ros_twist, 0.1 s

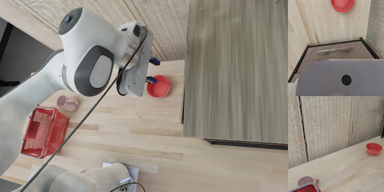R 393 -274 355, 5 -24 -97, 99 -10 7, 49. Camera 151 -500 869, 27 42 -87, 13 -91 -40

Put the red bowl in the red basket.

twist: {linear: {x: 0.004, y: 0.114, z: -0.239}, angular: {x: 0.24, y: -0.13, z: -0.22}}
gripper: {position: 0.043}
